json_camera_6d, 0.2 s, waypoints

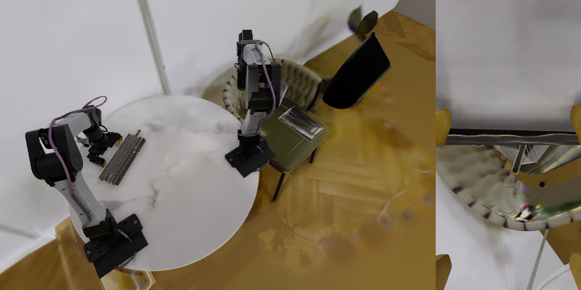R 120 -318 1045, 4 11 99, 0 99 -11, 94. L -465 39 980, 1 54 84, 32 -80 51, 94. Camera 877, 0 -51 -86
{"right": {"position": [0.120, -0.318, 1.045], "rotation": [0.999, -0.002, -0.036, -0.002, 0.994, -0.113], "gripper": 0.094}, "left": {"position": [-0.465, 0.039, 0.980], "rotation": [-0.947, -0.264, 0.181, 0.320, -0.798, 0.511], "gripper": 0.094}}

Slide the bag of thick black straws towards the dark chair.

{"right": {"position": [0.091, -0.309, 1.042], "rotation": [0.998, -0.057, 0.020, 0.060, 0.987, -0.151], "gripper": 0.094}, "left": {"position": [-0.448, 0.038, 0.967], "rotation": [-0.965, -0.222, 0.142, 0.264, -0.826, 0.498], "gripper": 0.094}}
